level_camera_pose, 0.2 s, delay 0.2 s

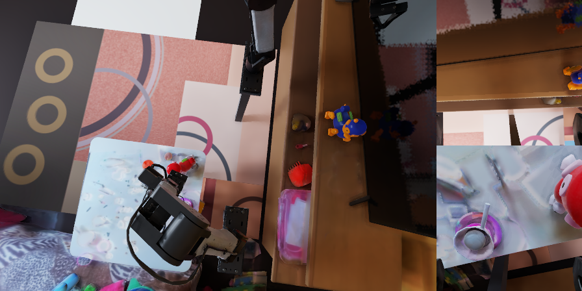R -179 919 -26, -10 99 -2, 40 6 91, 97. L 409 499 433, 45 89 -9, -14 -3 -99, 98. Camera 1091, 0 99 17, 100 0 0
R455730243490599498540506591097 L602625358545589491486497401098

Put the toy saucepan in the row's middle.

R458736234497600497547504588098
